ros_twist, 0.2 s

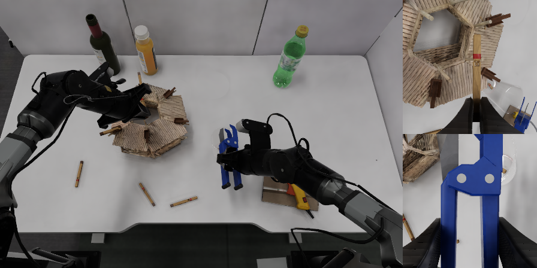R 256 -82 139, 33 45 -83, 5 -89 -46, 46. L 345 132 217, 24 -45 -86, 36 -78 51, 6. Camera -5 -8 859, 42 0 -91, 1 -100 0

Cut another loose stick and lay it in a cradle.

right_twist: {linear: {x: 0.000, y: 0.000, z: 0.000}, angular: {x: 0.00, y: 0.00, z: 0.00}}
right_gripper: {position: 0.046}
left_twist: {linear: {x: 0.029, y: -0.089, z: 0.010}, angular: {x: -0.17, y: 0.18, z: 0.19}}
left_gripper: {position: 0.000}
